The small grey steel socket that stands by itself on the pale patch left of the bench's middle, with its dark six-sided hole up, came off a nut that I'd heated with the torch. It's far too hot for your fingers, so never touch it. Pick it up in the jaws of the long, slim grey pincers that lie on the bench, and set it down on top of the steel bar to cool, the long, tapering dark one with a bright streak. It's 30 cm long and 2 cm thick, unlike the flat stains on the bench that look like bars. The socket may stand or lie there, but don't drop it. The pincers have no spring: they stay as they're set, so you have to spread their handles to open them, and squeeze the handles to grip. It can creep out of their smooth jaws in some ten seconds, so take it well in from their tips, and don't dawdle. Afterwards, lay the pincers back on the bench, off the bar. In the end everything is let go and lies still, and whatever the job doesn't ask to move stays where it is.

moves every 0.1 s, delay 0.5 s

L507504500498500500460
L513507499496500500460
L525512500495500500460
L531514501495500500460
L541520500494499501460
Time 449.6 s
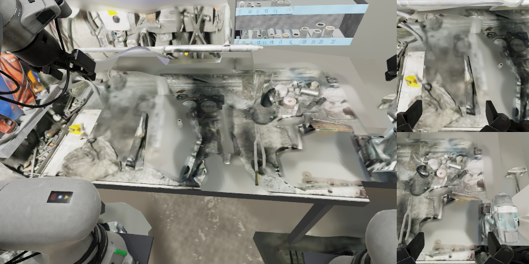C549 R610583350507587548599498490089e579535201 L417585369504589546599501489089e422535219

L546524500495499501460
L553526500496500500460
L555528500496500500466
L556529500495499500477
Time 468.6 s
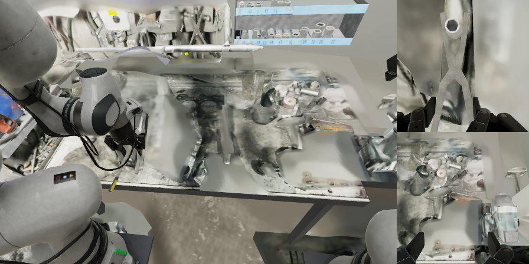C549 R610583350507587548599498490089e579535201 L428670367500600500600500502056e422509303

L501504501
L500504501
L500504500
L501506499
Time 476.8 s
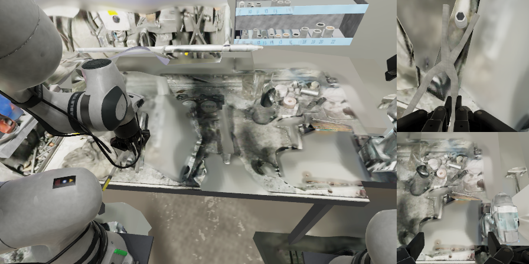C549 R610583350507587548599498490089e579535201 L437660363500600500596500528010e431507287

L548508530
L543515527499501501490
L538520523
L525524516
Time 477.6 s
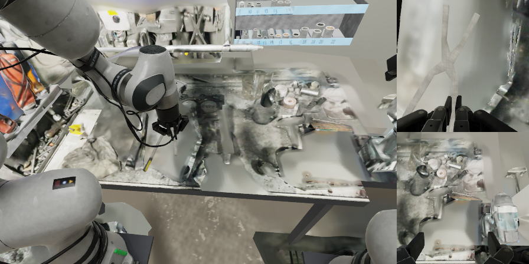C549 R610583350507587548599498490089e579535201 L470666382500600499597500525010e426514314

L501506503
L500505501
L500504501
hold
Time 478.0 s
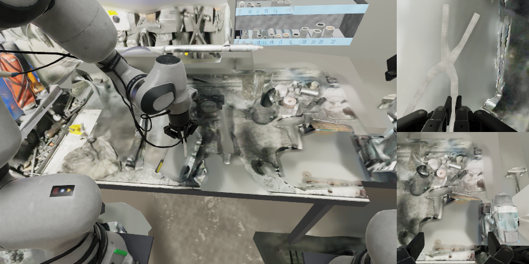C549 R610583350507587548599498490089e579535201 L475675384501600499597500524010e426520327

hold
hold
hold
L501501500500500500526
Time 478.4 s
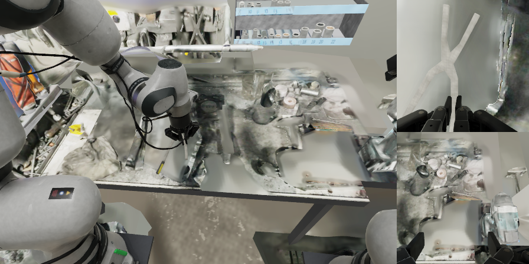C549 R610583350507587548599498490089e579535201 L475677385500600500597500524010e427522329

L501501500500500500526
L501500500500500500525
L500499500500500500515
L499493499500500501505
L499488499
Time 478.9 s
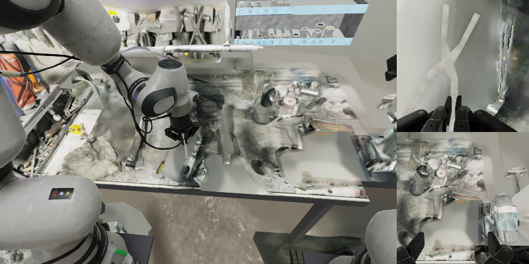C549 R610583350507587548599498490089e579535201 L475677385500600500597500524016e427522329

L500478498500500500540
L500472496499500499540
L498463493499500500540
L499457490499500500540
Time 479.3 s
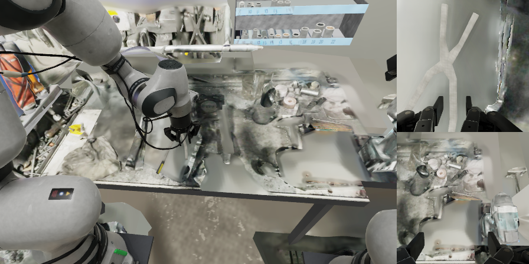C549 R610583350507587548599498490089e579535201 L475677385500600500597500524036e427521328

L500460488500500500531
L499467488500500500521
L499479490499500499512
L500484493
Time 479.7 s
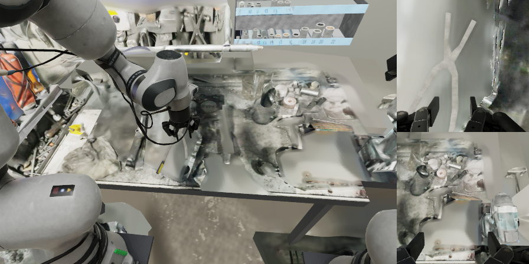C549 R610583350507587548599498490089e579535201 L475666385500600500597500525058e427516319

L499492496
L500498497
L500501498
hold
